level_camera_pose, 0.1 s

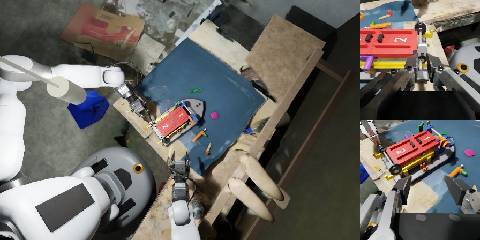R 4 951 -39, 0 63 78, 100 -1 1, 60. L -160 999 126, 52 50 -69, -81 2 -59, 16. Camera 1087, 0 99 13, 100 0 0
R501738240500563578600499501060 L460750281552550431419502441016

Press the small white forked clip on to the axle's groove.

L460750282552550431419502441000
